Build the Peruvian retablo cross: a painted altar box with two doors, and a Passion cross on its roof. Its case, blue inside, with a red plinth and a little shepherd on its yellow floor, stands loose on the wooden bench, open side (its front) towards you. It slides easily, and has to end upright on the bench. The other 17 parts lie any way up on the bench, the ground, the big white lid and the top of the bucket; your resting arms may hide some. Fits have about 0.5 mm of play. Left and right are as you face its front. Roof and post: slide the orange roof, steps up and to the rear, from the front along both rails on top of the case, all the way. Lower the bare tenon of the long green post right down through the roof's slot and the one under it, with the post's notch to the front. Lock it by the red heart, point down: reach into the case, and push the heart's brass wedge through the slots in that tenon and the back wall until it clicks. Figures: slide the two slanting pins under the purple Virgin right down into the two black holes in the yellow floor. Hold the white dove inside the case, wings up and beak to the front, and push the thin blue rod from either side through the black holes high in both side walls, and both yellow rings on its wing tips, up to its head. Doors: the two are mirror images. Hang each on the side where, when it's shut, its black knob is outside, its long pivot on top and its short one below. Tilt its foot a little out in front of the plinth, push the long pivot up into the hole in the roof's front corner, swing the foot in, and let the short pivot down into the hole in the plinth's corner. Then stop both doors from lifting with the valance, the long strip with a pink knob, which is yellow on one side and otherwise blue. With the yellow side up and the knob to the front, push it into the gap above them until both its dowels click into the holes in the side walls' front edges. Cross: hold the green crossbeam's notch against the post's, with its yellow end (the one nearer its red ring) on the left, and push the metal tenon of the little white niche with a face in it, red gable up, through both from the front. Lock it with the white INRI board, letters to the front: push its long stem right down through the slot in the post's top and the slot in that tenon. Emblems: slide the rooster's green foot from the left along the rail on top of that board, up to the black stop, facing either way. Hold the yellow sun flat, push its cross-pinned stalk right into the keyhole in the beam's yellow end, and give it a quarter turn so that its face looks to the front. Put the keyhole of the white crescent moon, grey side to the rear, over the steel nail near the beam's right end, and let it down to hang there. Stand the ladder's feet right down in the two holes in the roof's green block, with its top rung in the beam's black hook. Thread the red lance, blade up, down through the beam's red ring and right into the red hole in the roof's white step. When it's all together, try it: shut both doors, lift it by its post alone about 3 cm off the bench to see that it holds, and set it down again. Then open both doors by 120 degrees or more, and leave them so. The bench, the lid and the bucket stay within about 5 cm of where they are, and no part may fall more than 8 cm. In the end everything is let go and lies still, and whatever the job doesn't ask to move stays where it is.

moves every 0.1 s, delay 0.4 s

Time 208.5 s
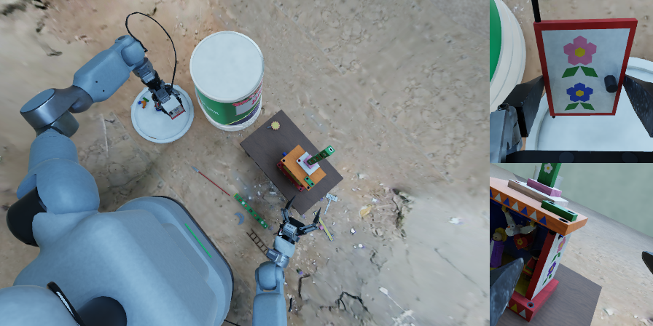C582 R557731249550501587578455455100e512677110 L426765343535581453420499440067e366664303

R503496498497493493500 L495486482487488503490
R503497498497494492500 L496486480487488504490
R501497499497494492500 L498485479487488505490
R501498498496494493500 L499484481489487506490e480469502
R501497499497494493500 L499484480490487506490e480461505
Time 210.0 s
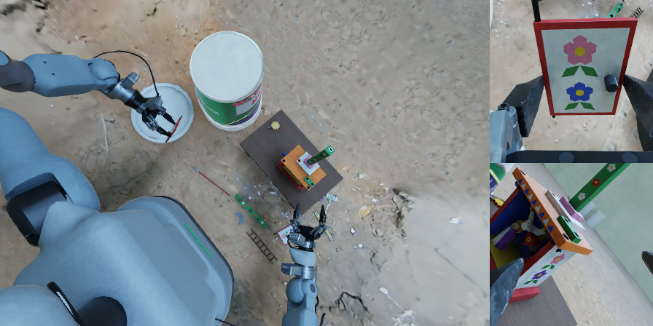C582 R556726248516502599562422491100e524664107 L427744316560564452491445417067e357617313

R499502501498496495500 L525499477503491502490
R500501502498496495500 L528497474503491501490
R500501502498496495500 L531497475504493499490
R499501502498496495500 L533498478505494498490
R499502502498496495500 L537498479505493497490
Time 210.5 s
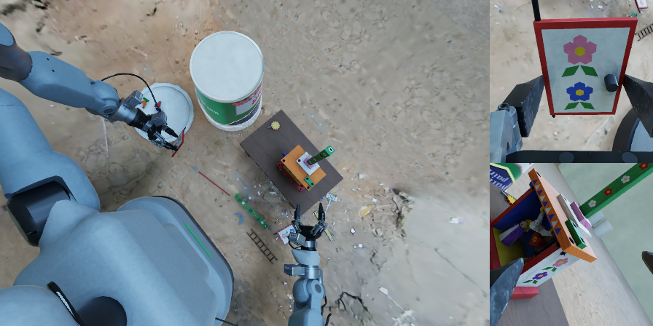C582 R555726249510504599555416498100e526663108 L433744303561570463511447416067e367602320

R500501502499497497500 L526497486503496498490
R500501502499498497500 L526497487503496497490
R498502502498497496500 L532500491506495496490
R498502503498496496500 L539499484505495495490
R500500502499497497500 L527497491504496497490
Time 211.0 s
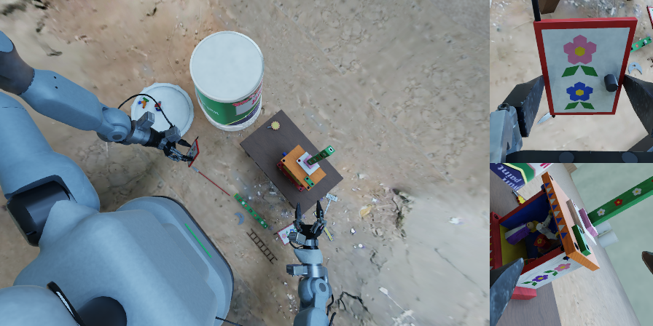C582 R554726250502507600547412505100e528662109 L447744293566572478522454414067e362608317

R500502502498498497500e507496503 L527496492504496496490
R498503503498497496500e508495504 L533500492506496496490
R497501504498496495500 L539499489506495494490
R500501503499497496500 L527497494504496496490
R500502502499497496500 L524499493504496497490
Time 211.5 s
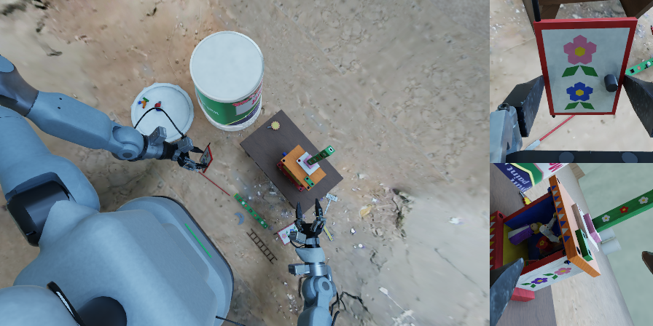C582 R552727251497510600541410510100e529662110 L460746289570571491527463411067e353624310

R498502503498497496500 L531500493507496496490
R497502504498496496500 L537501488505496495490
R498500503499498497500 L524501493503497497490e501534476
R499501504499498497500 L523502496504497497490e504533476
R497503504498496496500 L529503496507496496490
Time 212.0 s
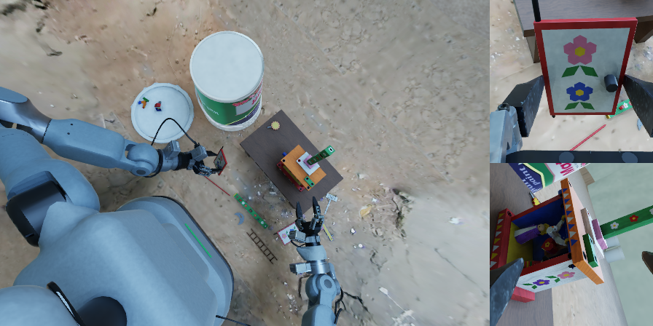C582 R551728252492513599534407514100e531661111 L474746285574567503531470410067e347644298

R497502505498496495500e508497506 L535503492506496495490
R499501503499498497500e507496504 L522503494503497497490
R498501503499497497500 L522503495504497498490
R497502504499496496500 L529503495507497497490
R498502505498496495500 L536503490506497495490
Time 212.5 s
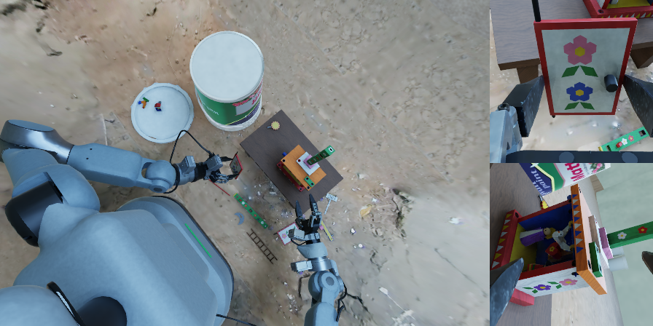C582 R549728254487516598527406519100e533661112 L489747281578561514534477409067e350665284

R498502504499498497500 L521504495504497497490
R498501504499498497500 L521504495504497498490e517521481
R496502505499497496500 L529504496507497497490
R497501506499496495500e508497506 L536504492506496495490
R498501505499497497500e508496506 L521505496504497497490
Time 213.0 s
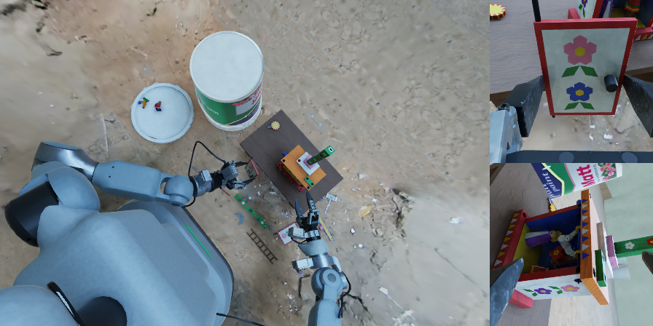C582 R548730256483520596519405523100e535660114 L504748277581553524538484409067e360682272

R499502504498497496500 L521505495504498498490
R498504504498497495500 L526504498506497497490
R497502505499497495500 L529503495505497497490
R497500505499498497500 L517505498503498499490
R497501505499497497500 L514503500502499499490
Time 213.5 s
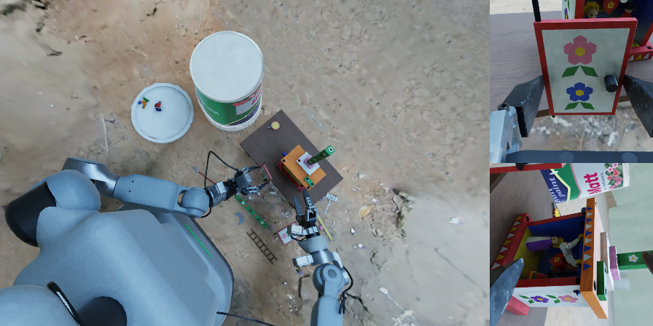C582 R545731257478524595511404527100e537659116 L517750275582546534542491409067e372692263

R497502505499496496500 L513502503503499499490
R497502505499497497500 L514500502502499498490
R499502503499498497500e507496505 L511501502
R499502502e507495504 L506501502501499499490
R499501503499498498500 L505500503
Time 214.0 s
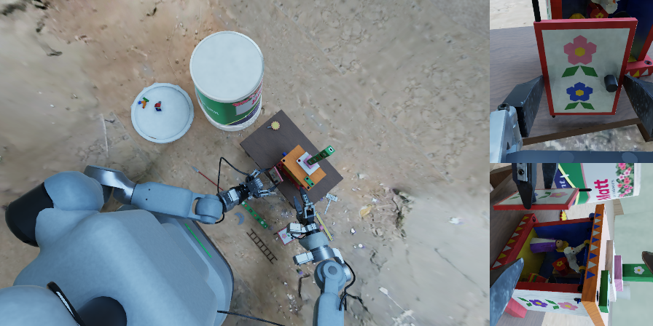C582 R544732259475527593503404529100e538659118 L527750273583540538544495410067e381697259

R498501503499498497500 L504501504
R498501504499498497500 L505500505
R497502504499498497500 L505500505
R497501505499497497500 L506500506
R498500504 L504499506e505500508
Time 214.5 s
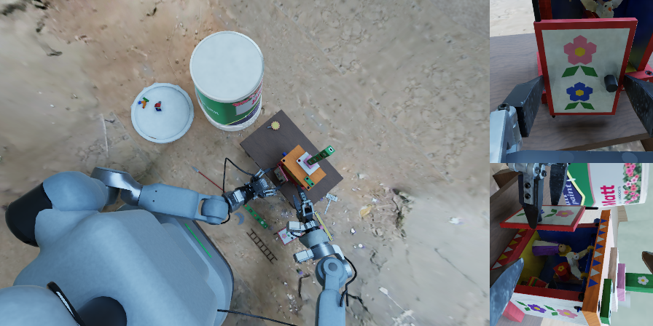C582 R542733260473530591498405531100e541658120 L532751274583538540545496411067e385699258

R500499502 L501500504e503500508
Re504496502
Re504496502
L499500502
L499500502
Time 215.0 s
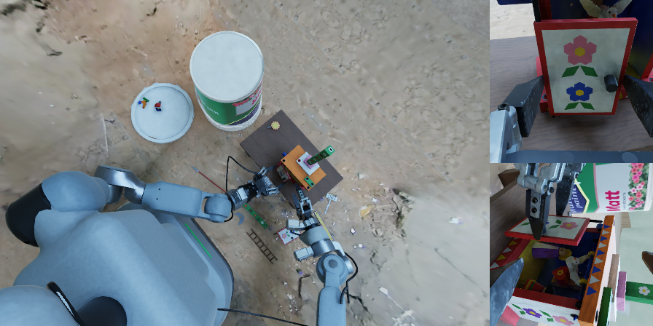C582 R541733262471533590493406532100e541658121 L534751275583538540545496411067e388699259

hold
hold
hold
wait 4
L501500503
L502500505501500499490
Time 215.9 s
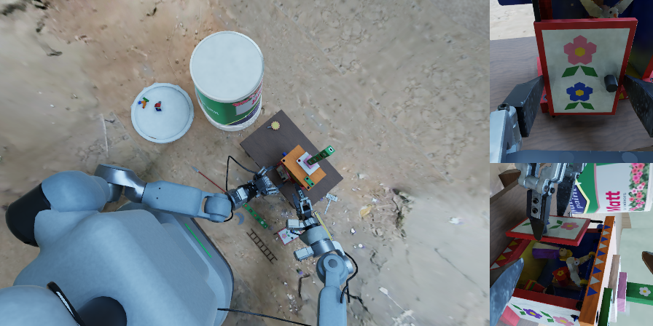C582 R541734262471533590492406532100e542658121 L534751276583538540545496411067e388699260

L502500503
hold
hold
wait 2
L500498500
L500497501
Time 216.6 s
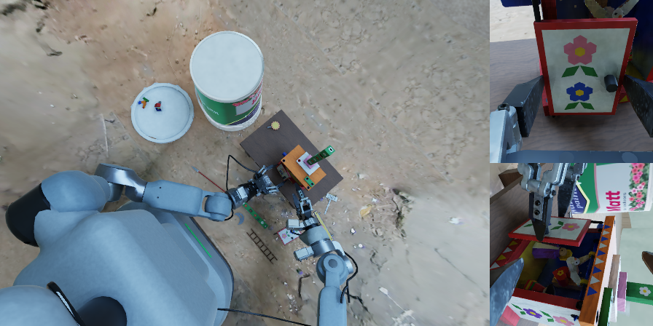C582 R541734262471533590492406532100e542658121 L535751277584537540545496411067e388699261

L500496500
L500496501
L500496501
L500495501
L500497501e501499506
L500498501e501499505
L501498500
hold
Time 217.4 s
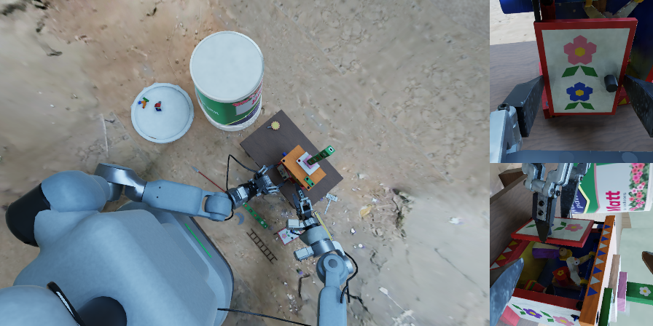C582 R541734262471533590492406532100e542658121 L535750277584537540545496411067e388699261

L500496500
L501494500
L501493500501500499490
L501493501
L502495501503500497490
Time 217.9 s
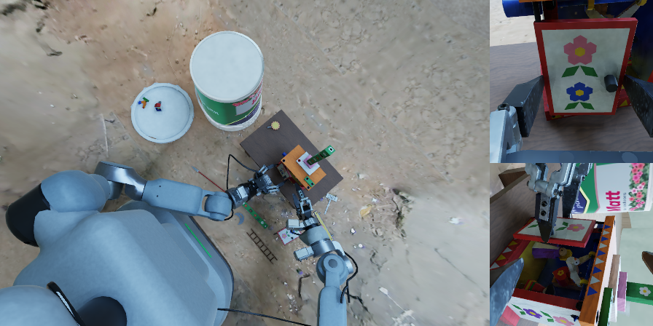C582 R541734262471533590492406532100e542658121 L535749277584537540545496411067e388699262

L502497502504500496490
L501503501503500497490
L502502501503500496490
L501502500502500498490
L500503500
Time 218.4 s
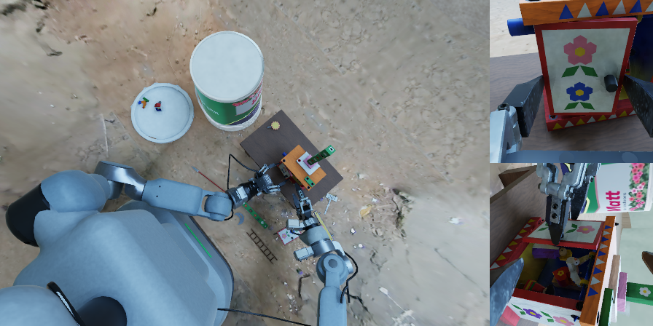C582 R541734262471533590492406532100e542658121 L535746278585533541545498411067e388699263

hold
hold
L501501499
L500501499
L500502499
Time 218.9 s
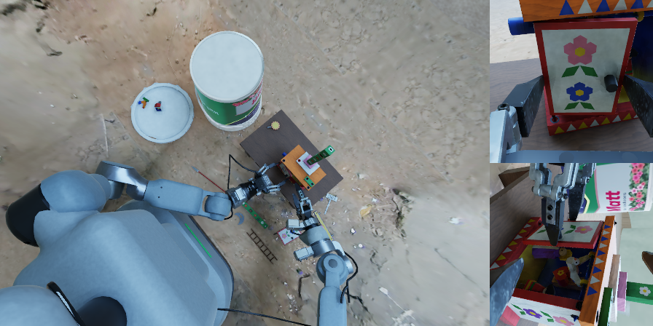C582 R541734262471533590492406532100e542658121 L536747278586528542544499410067e389699263

L500503499
L500503499
L501502499
L501502499
L500503499e503500506
L500503499e503500506
L500503499
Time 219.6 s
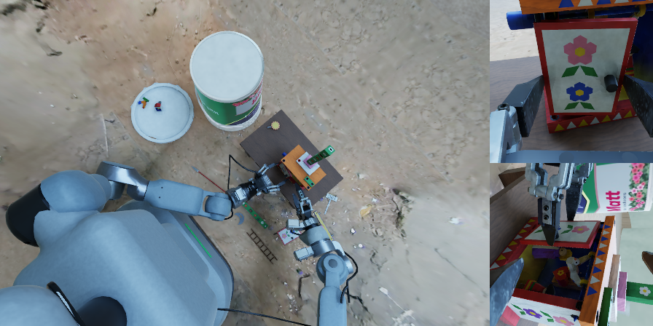C582 R541734262471533590492406532100e542658121 L536748278586528543545499411067e389699263

L500502499
L500502499
L500502499
L500502499
L499502499
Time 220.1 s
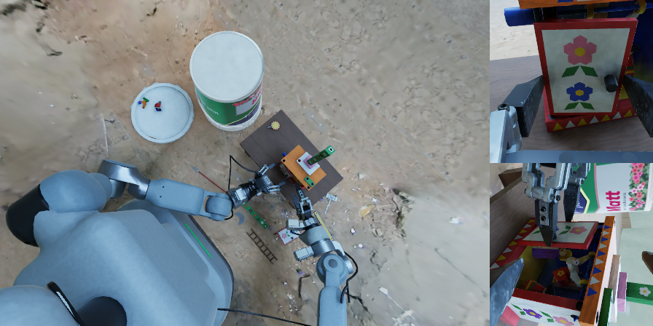C582 R541734262471533590492406532100e542658121 L536748278586528543545499411067e390699264

L499502499
hold
L501500500500493500490
L503500501500487500490
L504500501499485500490
L503501503500485500490
L502501502500491500490e518504490
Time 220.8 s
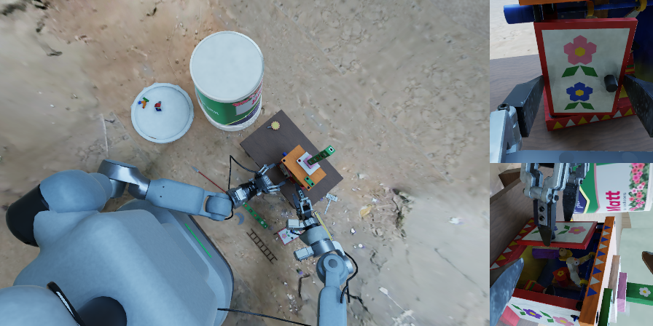C582 R541734262471533590492406532100e542658121 L536749278584528546548500412067e392700261

Le507501503
hold
hold
hold
R500500500500500500460 L500500500500500500514
